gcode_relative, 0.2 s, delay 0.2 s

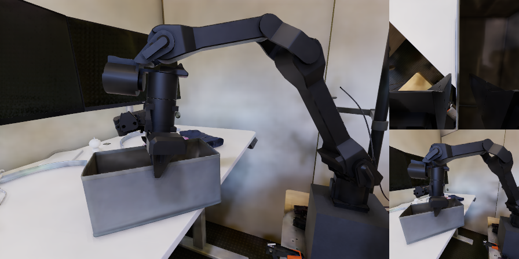R 378 230 119, 9 12 -99, 72 -69 -2, 28. Camera 144 519 288, 43 -87 -23, -90 -44 -3

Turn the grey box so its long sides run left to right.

G91 G1 X0.0 Y0.1 Z-1.7 A-0.1 B0.2 C-0.4 S0.0
